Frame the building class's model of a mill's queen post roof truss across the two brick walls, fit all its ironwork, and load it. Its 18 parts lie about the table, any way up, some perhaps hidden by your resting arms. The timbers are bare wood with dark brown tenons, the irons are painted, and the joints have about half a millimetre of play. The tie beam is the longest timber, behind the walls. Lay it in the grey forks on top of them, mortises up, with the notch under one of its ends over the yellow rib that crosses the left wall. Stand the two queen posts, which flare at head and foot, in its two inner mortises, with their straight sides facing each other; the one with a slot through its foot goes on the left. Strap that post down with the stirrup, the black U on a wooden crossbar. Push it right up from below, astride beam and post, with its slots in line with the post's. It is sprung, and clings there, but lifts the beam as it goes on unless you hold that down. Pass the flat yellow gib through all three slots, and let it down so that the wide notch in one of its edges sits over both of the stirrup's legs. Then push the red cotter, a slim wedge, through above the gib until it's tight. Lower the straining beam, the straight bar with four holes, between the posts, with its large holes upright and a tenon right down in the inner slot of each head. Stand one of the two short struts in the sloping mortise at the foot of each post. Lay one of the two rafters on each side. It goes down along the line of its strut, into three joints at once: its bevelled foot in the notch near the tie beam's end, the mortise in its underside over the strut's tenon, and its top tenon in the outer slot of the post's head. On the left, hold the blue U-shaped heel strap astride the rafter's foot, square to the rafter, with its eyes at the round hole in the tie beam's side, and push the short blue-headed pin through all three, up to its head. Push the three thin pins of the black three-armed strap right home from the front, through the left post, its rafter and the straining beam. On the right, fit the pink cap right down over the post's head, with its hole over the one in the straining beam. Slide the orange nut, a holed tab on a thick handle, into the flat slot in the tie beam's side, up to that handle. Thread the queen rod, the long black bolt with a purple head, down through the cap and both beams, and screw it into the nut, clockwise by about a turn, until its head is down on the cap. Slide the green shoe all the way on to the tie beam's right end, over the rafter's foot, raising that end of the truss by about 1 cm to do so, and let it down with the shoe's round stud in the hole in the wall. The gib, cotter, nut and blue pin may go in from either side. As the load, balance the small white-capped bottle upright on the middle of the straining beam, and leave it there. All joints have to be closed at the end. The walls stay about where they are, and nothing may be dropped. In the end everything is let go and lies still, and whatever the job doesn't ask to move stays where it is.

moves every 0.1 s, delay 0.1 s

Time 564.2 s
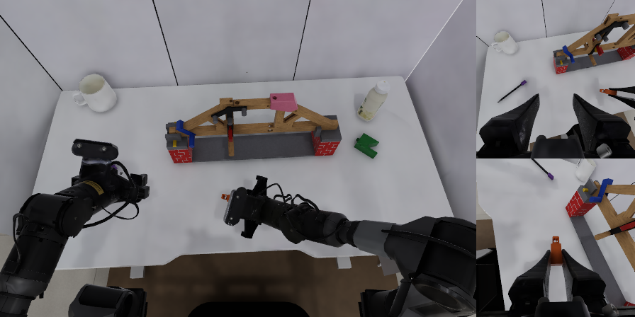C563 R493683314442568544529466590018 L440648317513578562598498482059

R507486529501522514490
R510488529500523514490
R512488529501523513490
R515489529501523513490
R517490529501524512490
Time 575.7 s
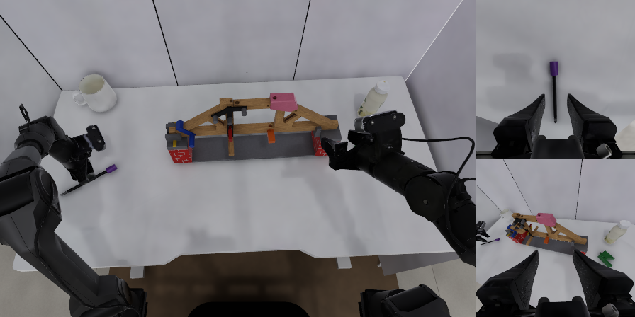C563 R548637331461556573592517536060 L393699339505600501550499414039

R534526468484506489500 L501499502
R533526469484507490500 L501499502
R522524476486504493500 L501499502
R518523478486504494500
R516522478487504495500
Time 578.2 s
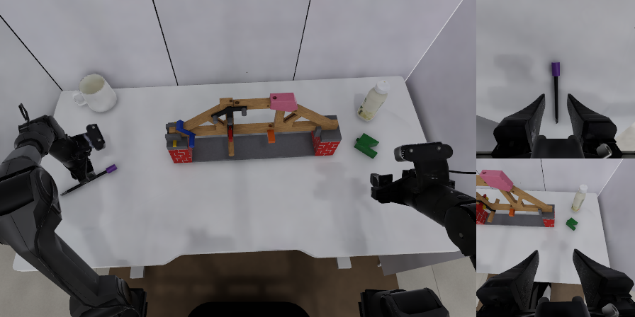C563 R573645314490576564599502513060 L393698340505600502550499414039

hold
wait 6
L500508500501499500485
L500515500501499499485
L500518499500499499493
L500518498
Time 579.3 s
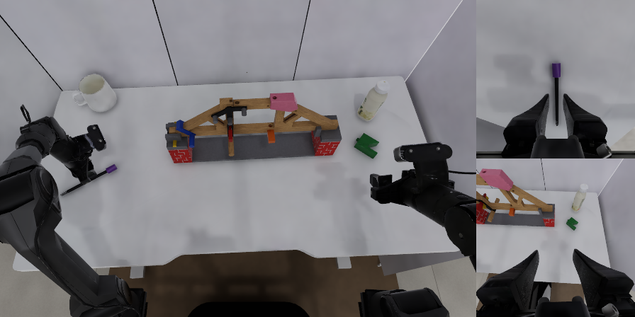C563 R573645313490576564599502513060 L393700340506600503551500414024

L500515497
L500511497
L501510497
L501510498
L501511497
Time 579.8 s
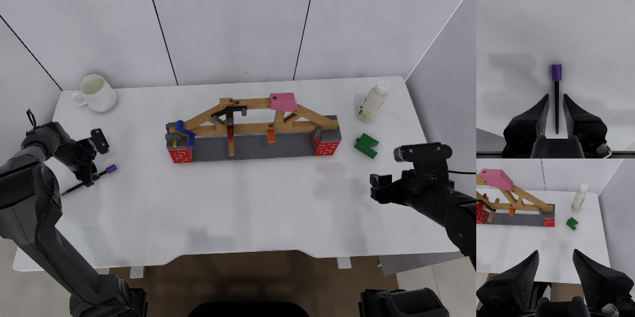C563 R573645313490576564599502513060 L393705340506600503551499414024

L501509497
L501508497
L501508498
L501506498
L501504497
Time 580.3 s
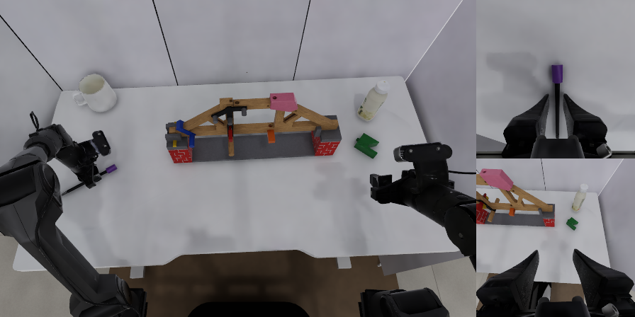C563 R573645313490576564599502513060 L393708341506600503551499414024

L502503497
L501503497
L501502497
L502502497
L501502497
L501501498
hold
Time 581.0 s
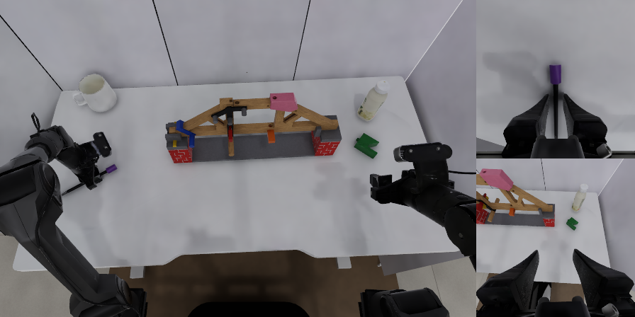C563 R573645313490576564599502513060 L393709340506600502551499414024

hold
hold
L500500500500500500475
L500500500501500500475
L500500500500500500490
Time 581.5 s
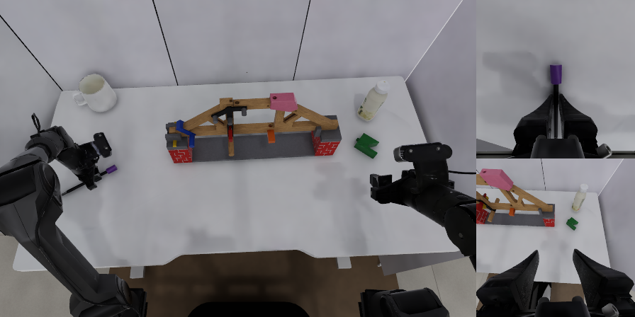C563 R573645313490576564599502513060 L393709340506600502551499414009

L500500500500500500492
L500500500500500500492
L500500500500500500492
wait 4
L500493500
L500487500
L506474502502500499492
L513463505503500498492
L518456506504500497492
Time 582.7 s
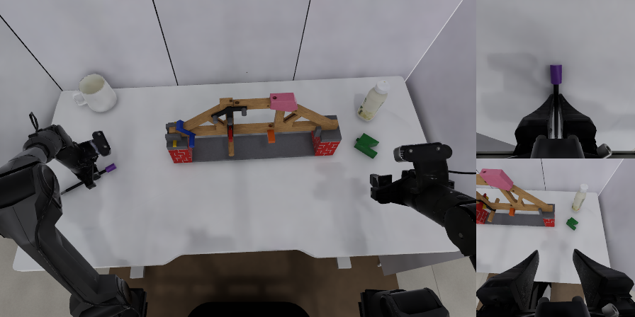C563 R573645313490576564599502513060 L394705340506600504551500414008

L514468504503500498492
L520471504504501497492
L526471504505501496492
L533467503505502494492
L525475501503501495492
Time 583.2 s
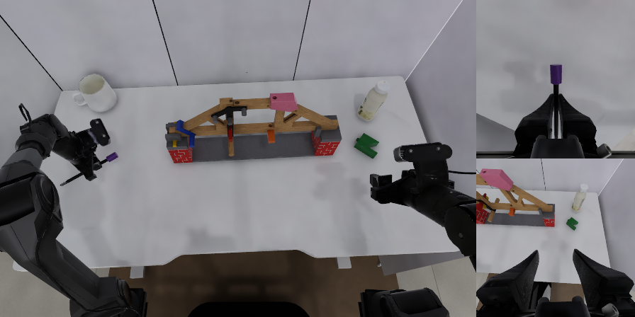C563 R573645313490576564599502513060 L401692343510599511551505414008

L527477499504502495492
L531476498505502494492
L537472499506503493492
L528478499504502494492
L528478498504502494492
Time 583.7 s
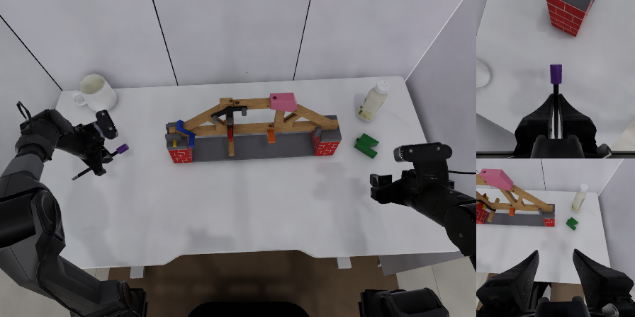C563 R573645313490576564599502513060 L412682343517597519550508414008

L532477496505503493492
L538473495506504492492
L529479496504503494492
R495494503500497501483 L530480495504503494492
R490489506501495502483 L533478494505503493492
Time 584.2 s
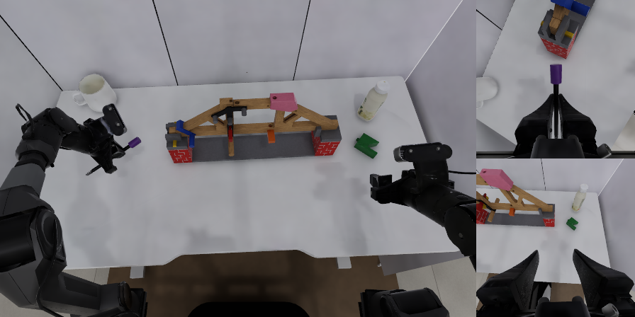C563 R573645313490576564599502513060 L423674343525593525549510413008

R485484508501493502492 L539474493507504491492
R489488505501495502500 L529480495505504493492
R479479509502490503500 L537476495506505491492
R469468513503485505500 L547469495508506488492
R460458516505481507500 L558462495511507485492
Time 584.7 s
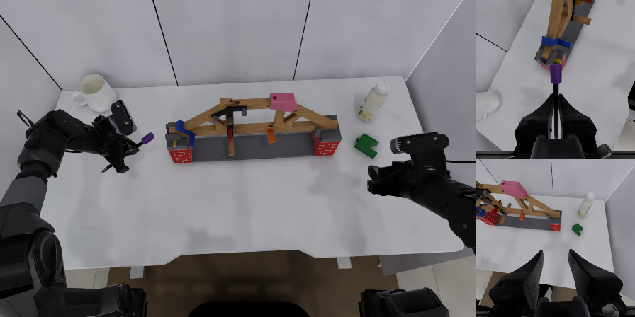C563 R567639317481574565597505522044 L437665342536587532547513413008

R457455515506479507500 L562458496512508483492
R457456513507479507500 L562456497512509482492
R457457511507479507500 L560455498511509482492
R458458509508479506500 L559453497511509481492
R459457507509479506500 L558450498511509481492
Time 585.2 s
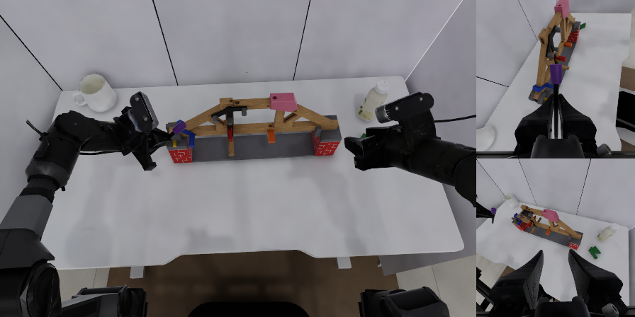C563 R550622324457565562587512548044 L461649340559571538540515410008

R460457505509479506500 L556447499512508480492
R460458504510479506500 L555445499512508479492
R461459502510480506500 L553443498511507479492
R461459500511480506500 L552442497510507478492
R461460499512480507500 L551441496509507478492
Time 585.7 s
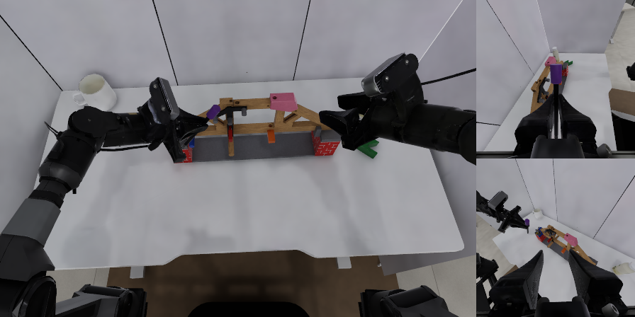C563 R534604327435552556569510571044 L484630338580546538534516407008

R461461498512481507500 L550441495508507477492
R467468498510484506500 L540451496506506481492
R474476498508488504500 L529463498504505486492
R481484498506491503500 L520473499503503490492
R485488498505493502500 L516479499502502492492
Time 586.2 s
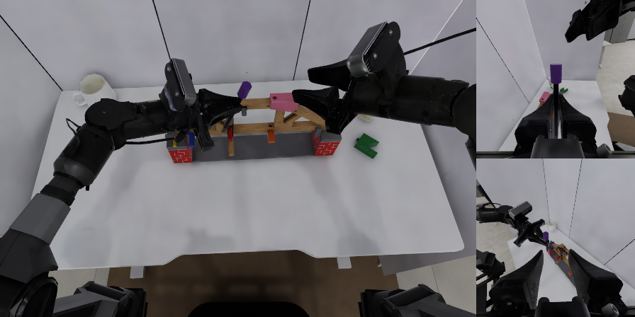C563 R520592328421539547552504585044 L501611336592521533531515406008

R488489498504495502500 L513483499502502493492
R490491499503496501500 L511485499502502494492
R491492500503497501500 L509486499502502495492
R491494501503497502500 L509486499502502496492
R491495501503497502500 L508487499501501496492
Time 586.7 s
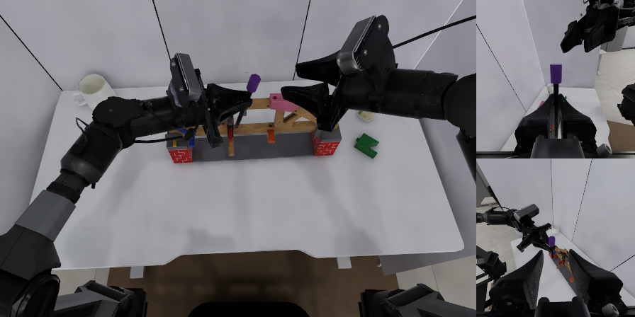C563 R516589328418536544547501588044 L505606335594513532530514406008

R491494501502498502500 L508487499501501496492
R491494501502498501500 L508488499501501496492
R494494501 L506490499501501497492
R497495501 L504492500
R500497501 L503493500
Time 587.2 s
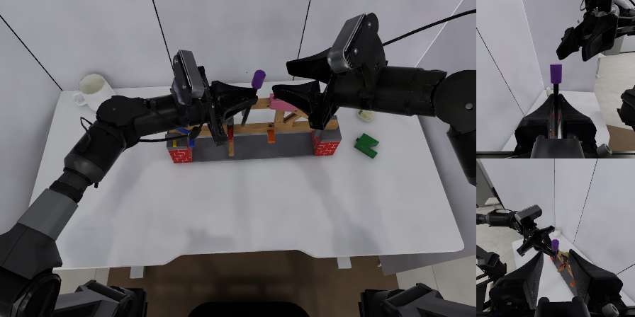C563 R513589328416534542545500589044 L507604335595510531530512405008

R500497501 L503494500
R500497501 L502494500
R500497500 L502494500
R500498500 L502495500
L502497499
L501499499
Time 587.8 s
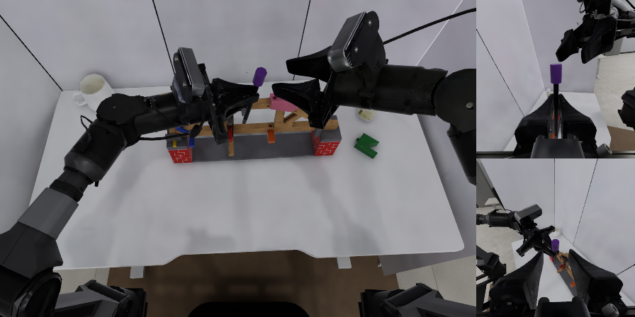C563 R513588328416534542545500589044 L507602335595509531529513405008

hold
hold
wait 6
R493503503500500500488
R488505506500500500488
R487506507500500500494
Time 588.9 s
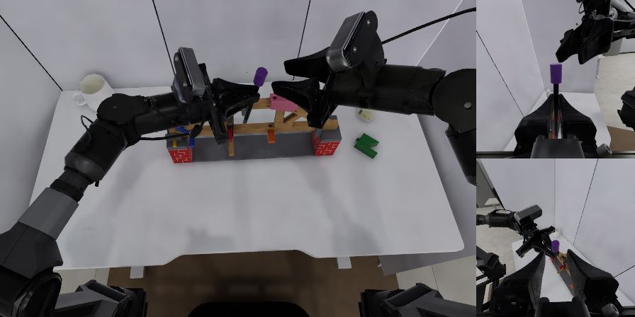C563 R511588329416533542544500590035 L507602335595509530529513405008

R489507507
R491505506
R494504504
R495503504
R494503504
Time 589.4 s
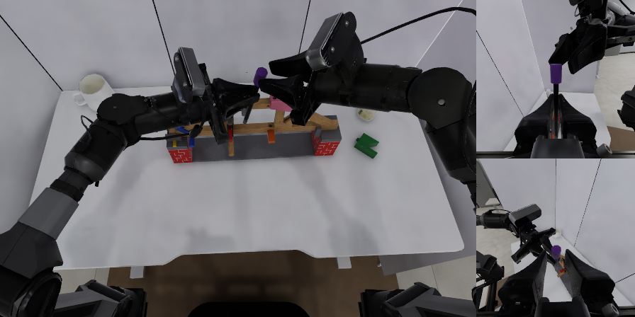C563 R507590331415533542544499590032 L507602335595509530529513405008

R494504504
R494504504
R495503504
R497502502
R499502501
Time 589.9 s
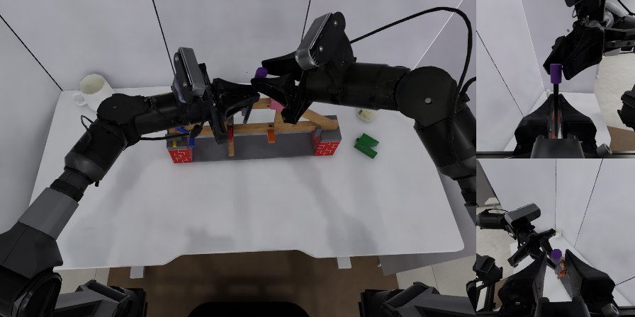C563 R504591332415533542544499590032 L507602335595509530529513405008

hold
hold
R501502501
R501502501
hold
R501501500499500500469
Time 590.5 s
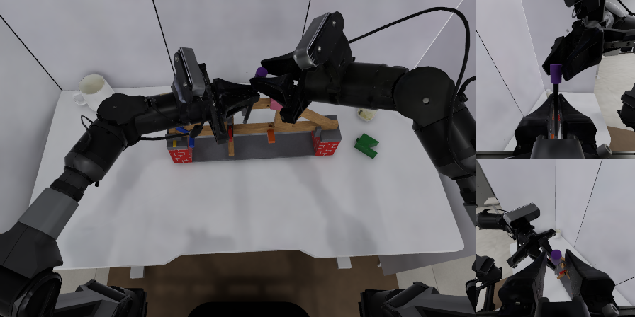C563 R504591333416533542544499590032 L507602335595509530529513405008

R500501500499500500469
R501501500499500500484
R500501500499500500484
R500501500499500500484
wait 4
L500501500500500500514
L501501500500500500513
L501501500500500500509
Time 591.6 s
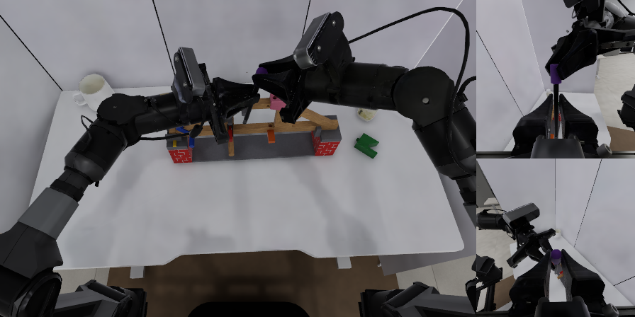C563 R504592333416534542544500590017 L507602335595508531529513405015

hold
R501498499 L493501497
R501498499 L486500495
R500498499 L481499492
R500498499 L478496490
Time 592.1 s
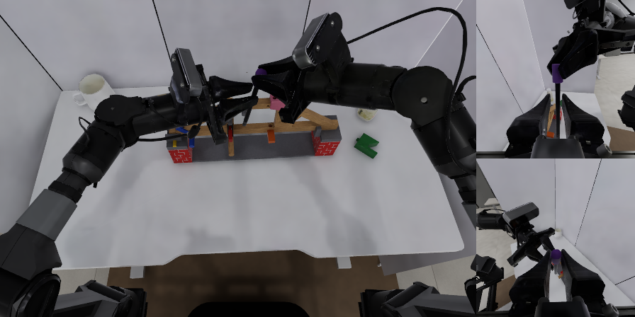C563 R504592333416534541544501590017 L505603335594509532531512406020

R501498500 L475505496501499504500
R501498500 L471515504501497507500
L475519507500497507500
L480525512500496509539
L483529516500495510539
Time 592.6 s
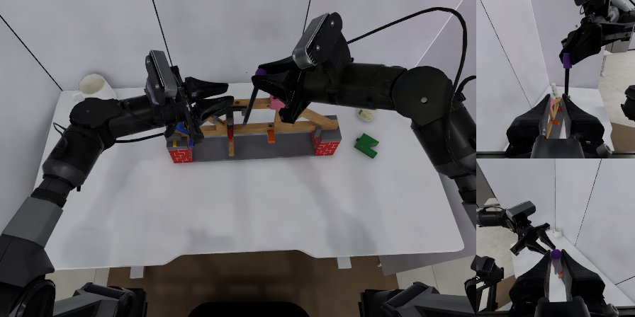C563 R504592333416534541544501590017 L495606337592513537535514407028

L485530518500495510524
R502498508500501499490 L484534523500493511505
R504498517500503498490 L483537526500493512500
R504501521498504497490 L484535524500493511500
R507507531496506496490 L483536523499493512500
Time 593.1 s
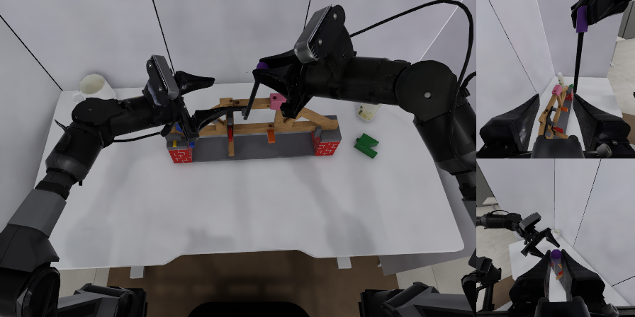C563 R504590335416534543545498589017 L490617345587523543539519410059

R510510539494508495490 L483537523499493512500
R511511539494509495490 L483535522500494512500
R514513540494510495490 L484533520500495512500
R516515539494510495490 L485531518500495511500
R516516538494510496490 L486528516500496510500
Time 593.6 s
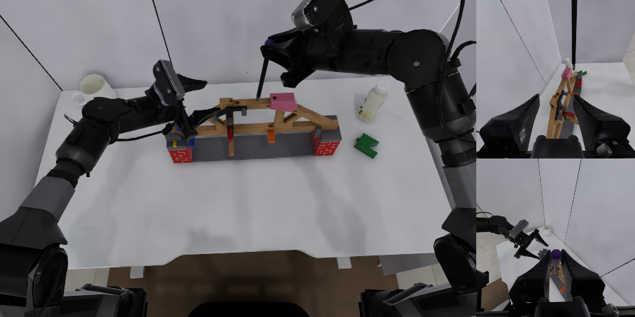C563 R509592349424541550554498584017 L485629353579535550543526413059

R511513525495507498490 L489520511500497507500
R509514520495506498490 L491516508500498506500
R509513518496505499490 L492514506500498505500
R510513518497505499490 L492514505500498505500
R509513517497505499490 L492513505499498505500
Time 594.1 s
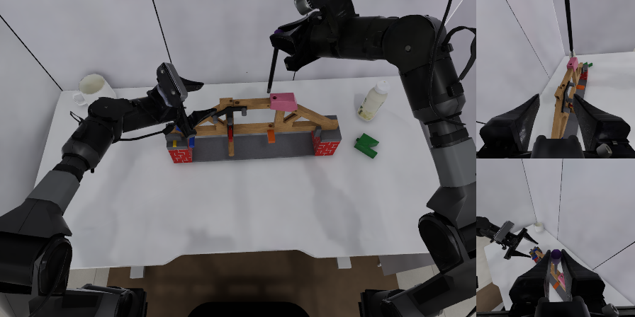C563 R513596359430546555561500579017 L483635357575540553544529415059

R507512515497505499490 L493512504499499504500
R505508511498504500490 L494509503499499503500
R504508509498503500490 L495507502
R504509508499503500490 L496505502
R504511508499503500490 L496505501
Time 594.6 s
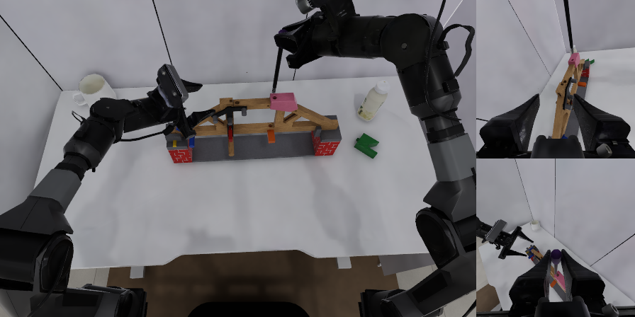C563 R515599362432548556564500577017 L482637358573542553544530415059

R504513509498503500490 L496505501
R504511507 L496505501
R504506505 L497504501
R503504504 L498503500
R502502503 L499502500
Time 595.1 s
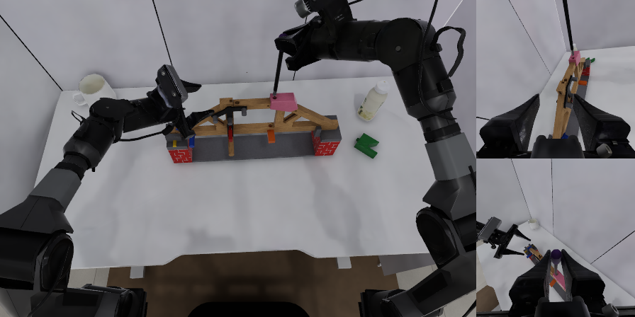C563 R516602364434549556565502576017 L481638358573543553544531416059

R502501503
R502501503
R502501503
R501501502
hold
hold
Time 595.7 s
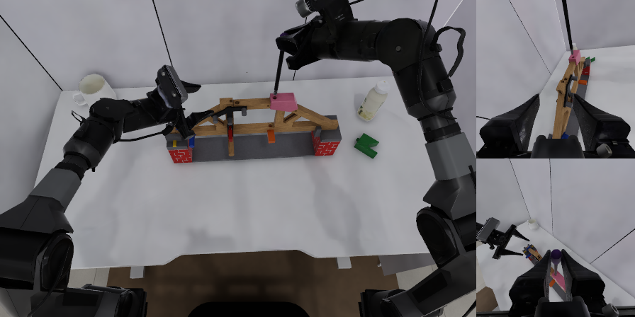C563 R516603364434549557566501575017 L481639358573543553544531416059

hold
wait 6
R500502500
R501503499
R500504499
R500503499
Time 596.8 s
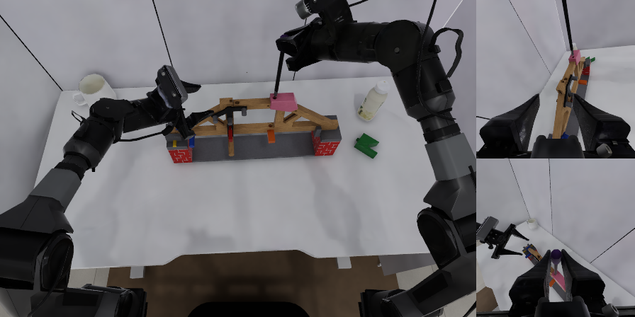C563 R517604365434549557566502575017 L481639358573543553544531416059

R499503499
R499503499
R499503499
R499502499
R499503499
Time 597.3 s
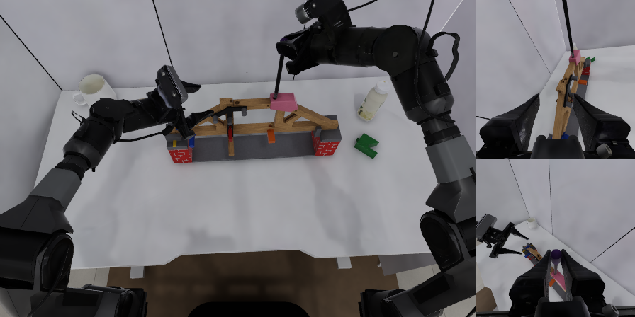C563 R517606364434549557566502575017 L481639358573543553544531416059

R499503499
R499506499
R499508500
R499507500
R499506500
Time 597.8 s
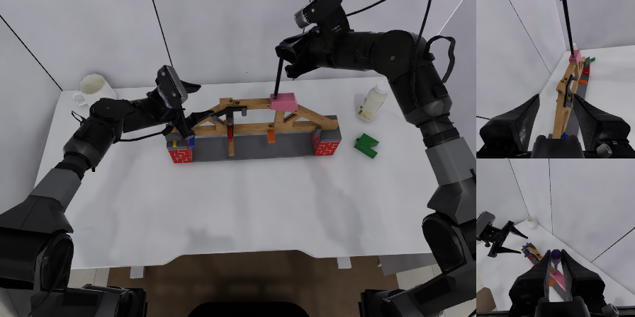C563 R517608364434549557566502575017 L481639358573543553544531416059

R499508500
R499507499
R499507499
R499506499
R499506499
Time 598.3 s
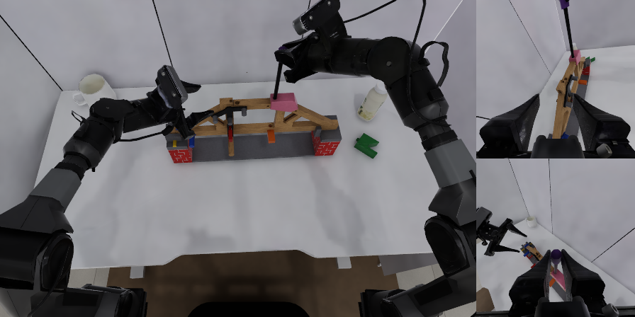C563 R517611365434549557566502575017 L481639358573543553544531416059

R499508500
R499510500
R499509500
R499511499
R499514500
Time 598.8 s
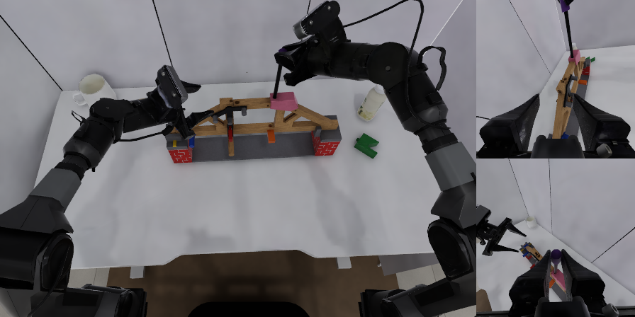C563 R517612364434548558566501575017 L481639358573543553544531416059

R499513500
R499512500
R499512500
R499511500
R499511499
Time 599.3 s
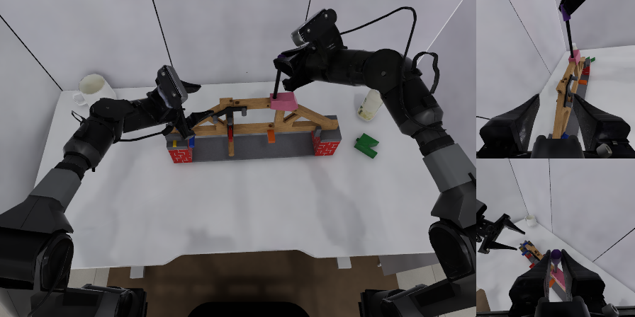C563 R517616365434548558566501575017 L481639358573543553544531416059

R499511499
R499511499
R499511500
R499512500
R499511500
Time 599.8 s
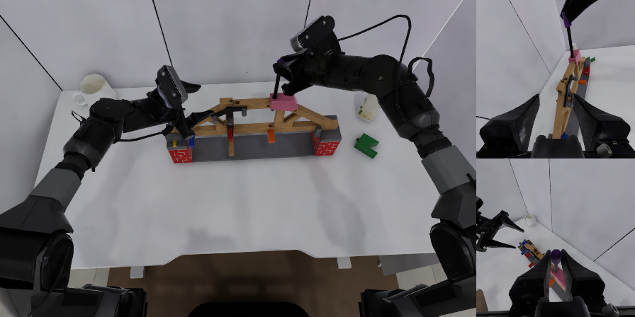C563 R517619364434548558566501575017 L481639358573543553544531416059

R499511500
R499511499
R499511499
R499511499
R499511500
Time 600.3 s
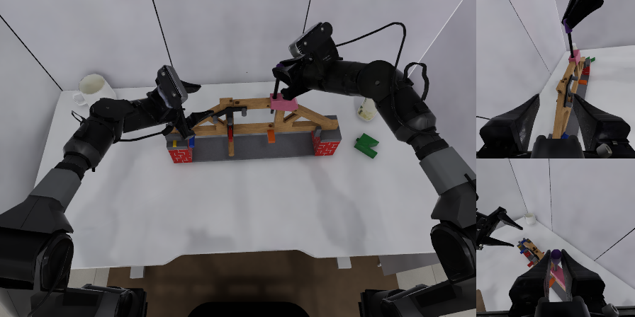C563 R516623364434548558566501575017 L481639358573543553544531416059

R499511499
R499511499
R499512499
R499511500
R499511500
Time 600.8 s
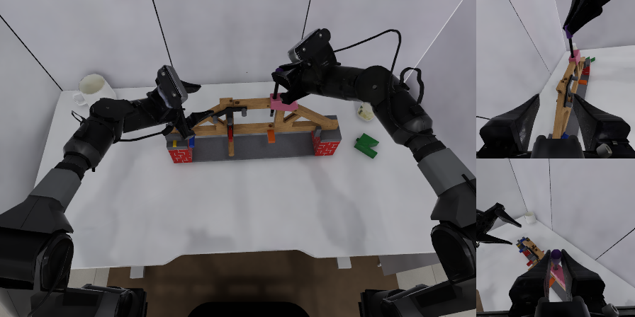C563 R516626364434548558566501575017 L481639358573543553544531416059

R499512500
R499512500
R499513500
R499513499
R499513500
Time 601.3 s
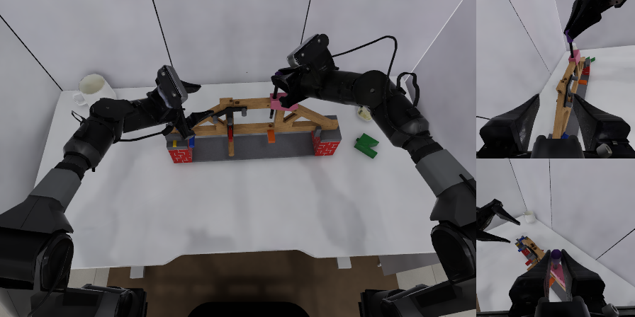C563 R516629365434548558566501575017 L481639358573543553544531416059

R499513500
R499513500
R499513500
R499511500
R499509500
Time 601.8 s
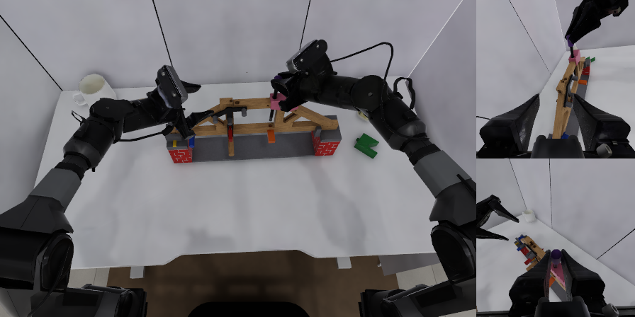C563 R516631364434547558566501575017 L481639358573543553544531416059

R499507500
R499507500
R499507500
R499507500
R499507500
R499506499
R499505499
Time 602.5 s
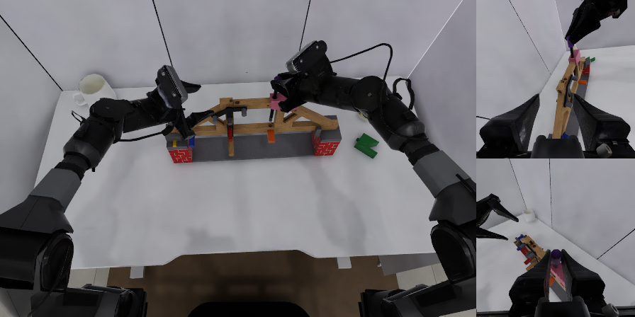C563 R516632365434548558566501575017 L481639358573543553544531416059

R500503499
hold
R499502499499500499490
R499503499498500499490
R499504500
R499504500
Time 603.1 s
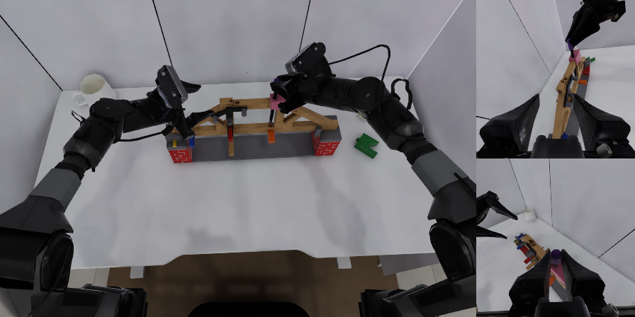C563 R516634365434549557566502575017 L481639358573543553544531416059

R499503500
R499503499
R499504499499500499490
R498504500498499499490
R498503500
